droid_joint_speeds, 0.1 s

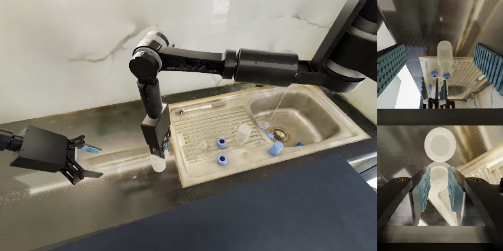R joints 0 94 -59 90 90 8, 431 -24 147, 0 0 -100, 82 -57 0, 20. L joints 3 23 -104 64 -68 58, 432 179 185, 1 -54 -84, 100 2 0, 77. Torso joints 378. Base. Head -17 53. Camera 107 -16 709, 58 -18 -79, -30 -95 0

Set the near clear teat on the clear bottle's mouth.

[0.00, 0.00, 0.00, 0.00, 0.00, 0.00, 0.83, 0.00, 0.00, 0.00, 0.00, 0.00, 0.00, 0.08, 0.000, 0.000, 0.000, 0.00, 0.00, 0.00]
